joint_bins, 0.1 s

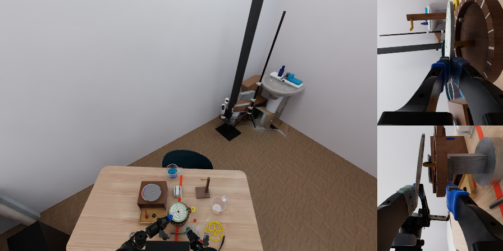R joints -31 7 -1 84 89 38 -17, 184 -69 124, 85 52 -7, -6 -4 -100, 35. L joints 4 -39 38 95 68 16 -14, 241 33 155, 64 -74 -19, -11 16 -98, 4. Camera -54 -70 1204, 71 1 -71, 2 -100 1

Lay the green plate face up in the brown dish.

128 128 128 128 128 128 128 95 128 129 128 126 128 129 128 0
